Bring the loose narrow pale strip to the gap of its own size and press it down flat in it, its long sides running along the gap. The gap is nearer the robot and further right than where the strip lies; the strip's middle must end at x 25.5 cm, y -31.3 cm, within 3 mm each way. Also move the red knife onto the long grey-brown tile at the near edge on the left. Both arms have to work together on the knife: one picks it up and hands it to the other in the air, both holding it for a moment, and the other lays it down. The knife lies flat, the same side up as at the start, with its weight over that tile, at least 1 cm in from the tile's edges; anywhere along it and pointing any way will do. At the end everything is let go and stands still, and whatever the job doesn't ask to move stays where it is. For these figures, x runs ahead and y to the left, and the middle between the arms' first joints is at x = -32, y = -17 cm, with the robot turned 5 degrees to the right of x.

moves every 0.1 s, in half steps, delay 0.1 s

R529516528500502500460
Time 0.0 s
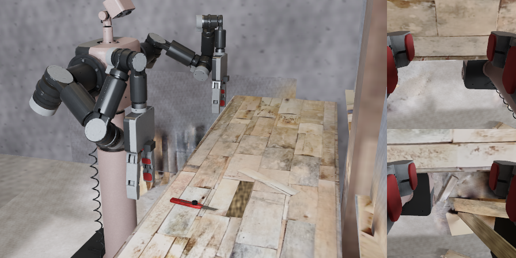C520 R460670584499600500467500406104e433616573 L533664781500600497468497405104e518612810

R558532554500504500460 L501498496
R563536562500502500477e525496523 L501498496
R563536562500502500485e525492523
R561536557498504501512
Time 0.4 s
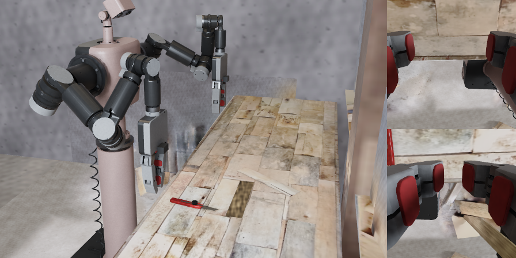C520 R473677597500600501464501407046e437617578 L533664781500600497468497405105e518612810

R563536562
R563534562498502501500
R562534561498504501500
R564536560
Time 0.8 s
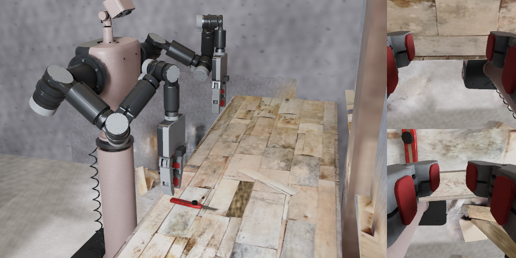C520 R487686611499600501461500408046e444617588 L533664781500600497468497405105e518612810

R565536562499502498500
R558538556499504498500
R553540553
R532548531
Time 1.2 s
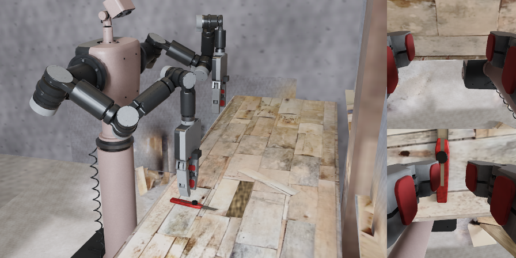C520 R501695624500600501459501409042e449615599 L533664781500600497468497405105e518612810

R512554510498502501505
R502532499
R499506498
hold
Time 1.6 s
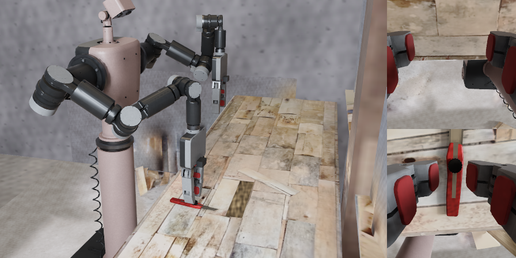C520 R502702626500600501459500409042e450617603 L533664781500600497468497405105e518612810

R501498496
R501498496
hold
hold
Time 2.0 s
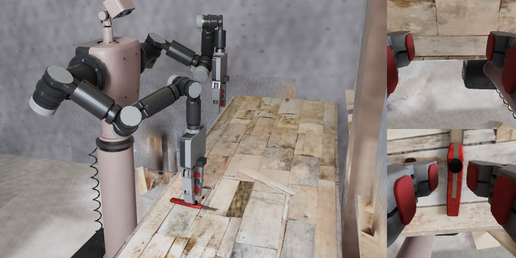C520 R502702626500600501459501409044e450616603 L533664781500600497468497405105e518612810

hold
hold
hold
hold
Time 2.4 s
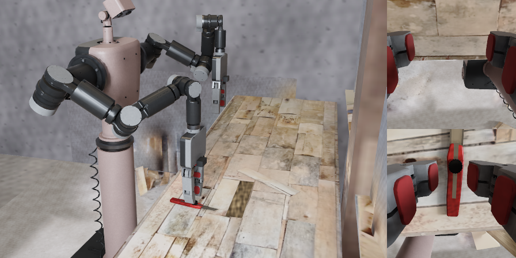C520 R502701626500600501459500409046e450616603 L533664781500600497468497405105e518612810

hold
hold
R500502500
R501504497
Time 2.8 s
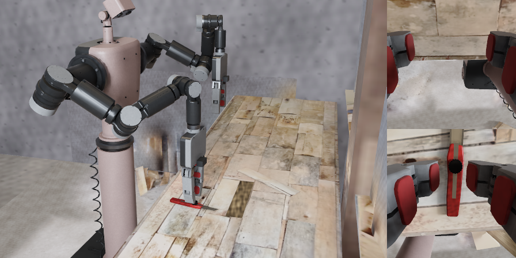C520 R502701626500600500459500409047e450616603 L533664781500600497468497405105e518612810

R503504497
R502504499
R501504497
R503504497
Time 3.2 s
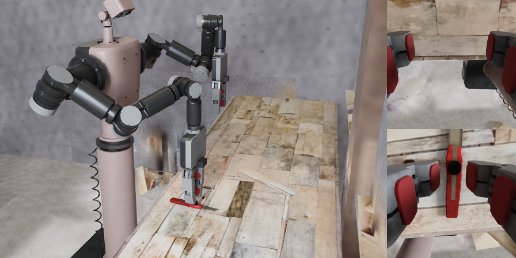C520 R503702625500600500459500409043e450617603 L533664781500600497468497405105e518612810

hold
R500502500500502500500e499510509
R501504497e499512509
R502504499
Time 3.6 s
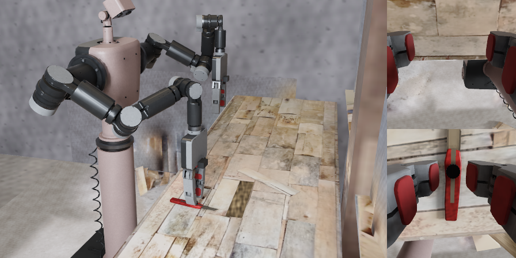C520 R503703624500600500458500409042e450617603 L533664781500600497468497405105e518612810

R501504497
R501504497
R501504497
hold
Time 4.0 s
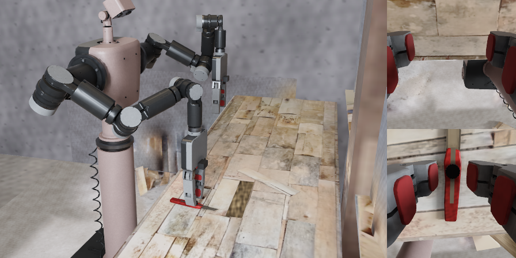C520 R503704624500600500458500409044e450617604 L533664781500600497468497405105e518612810

R501502497
R501504497
R499506498
R499506498500502500500
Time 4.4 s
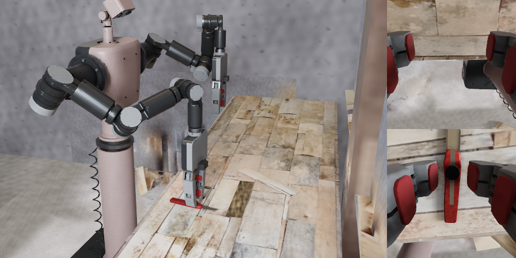C520 R504704624500600500458500409046e450618604 L533664781500600497468497405105e518612810

R501506497
R501504497
R500504500
R500506500
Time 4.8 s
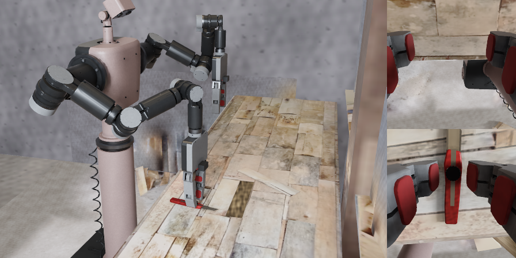C520 R504705624500600500458500409047e449618604 L533664781500600497468497405105e518612810

R499506498
R499504498
R499504498
R500506500
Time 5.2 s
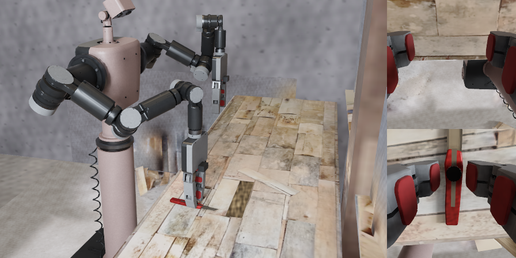C520 R504706624500600501458501409044e449619604 L533664781500600497468497405105e518612810

R500504500
R499504498
R499504498
R499504498
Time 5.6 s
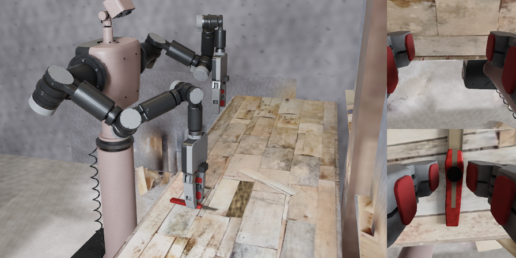C520 R504707625500600501458501409042e449619604 L533664781500600497468497405105e518612810

R500506500
R500506500
R499504498
R499504498
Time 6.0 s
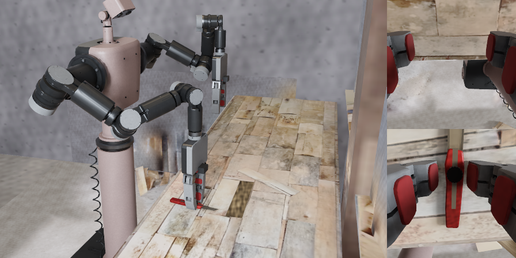C520 R504708625500600501458501409043e449619604 L533664781500600497468497405105e518612810

R500504500
R500504500
R501506497
R499506498
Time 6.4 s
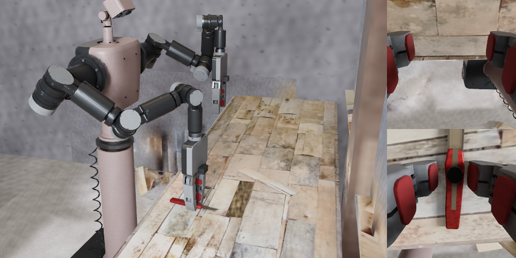C520 R504709625500600501458501409044e449620604 L533664781500600497468497405105e518612810

R499504498
R500500500
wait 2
R499498498
R499496498
hold
R500500500500500500474
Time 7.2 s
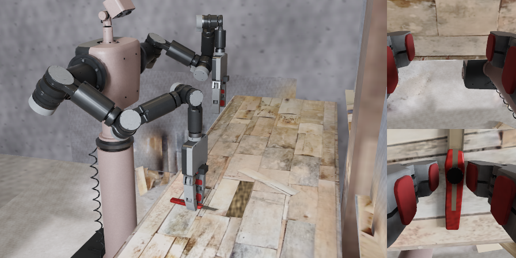C520 R504709625500600501458501409044e449620604 L533664781500600497468497405105e518612810

R500500500500500500474
hold
R500500500500500500507
hold
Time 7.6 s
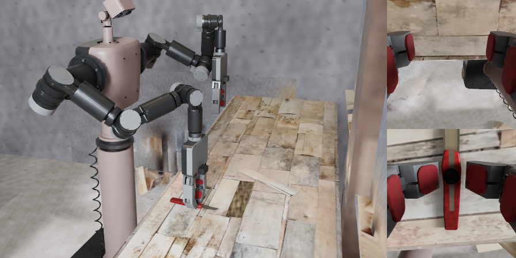C520 R504708624501600500458501409020e449620604 L533664781500600497468497405105e518612810

hold
R499500498500500500505
hold
hold
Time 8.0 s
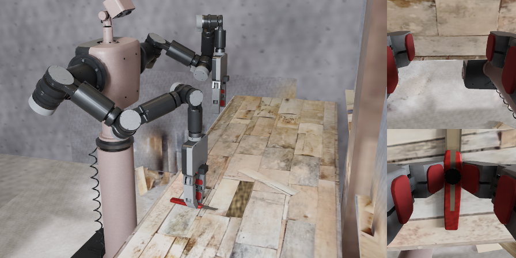C520 R504708624501600500458501409018e449619604 L533664781500600497468497405105e518612809

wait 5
R499462504500504500500 L489506464497516499460
R499422509503506501500 L476512426497534497460
R502438525505518502500 L470512415497538497484e504494475
R502466540507532502500 L470512415497538497487e505488479
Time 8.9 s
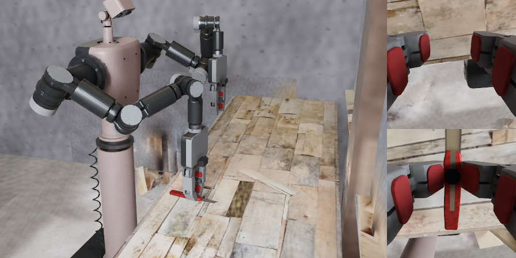C520 R504698626499600502450501413018e451615605 L529666767500600494450495414046e518612804

R497484546508536504500 L472512423499536496500
R497496544508534506500 L470512417497538497500
R495500544510534503500 L470514415497538497500
R495500544510536503500 L470514417497536497500
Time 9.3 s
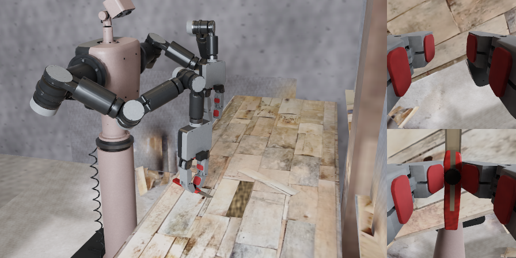C520 R503696636498600509428505431018e452613609 L523668750502600492427496432050e518612795

R495500544508534506500e500502506 L470512417497538497500
R497500544508534506500 L470512417497538497500
R496500542508534504500 L470512417497536497500
R495500544508534504500 L470512415497536497500
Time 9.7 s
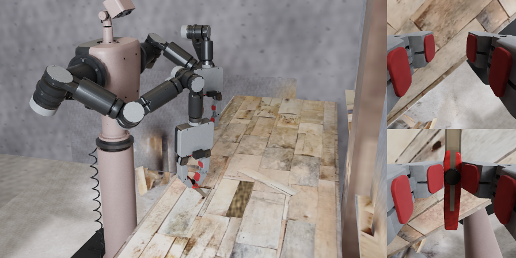C520 R502696645498599516412505453018e451616611 L517671731501599488410496456050e516612783

R495502544510534505500 L470512417497538497500
R495502544508534506500 L470512417497538497500
R495500544508536504500e495518498 L470512417497536497500e469504439
R495500544510534503500e493520492 L471512419497536497500e468504439
